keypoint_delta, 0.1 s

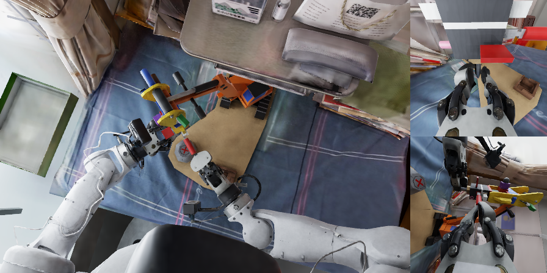R -20 987 108, -64 0 77, -16 -98 -13, 0. L -78 1058 205, 85 -5 52, 52 -1 -85, 13. Camera 1192, 0 99 16, 100 0 0

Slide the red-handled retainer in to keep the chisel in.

R495499509500500500500500500 L500500500493500511507500489
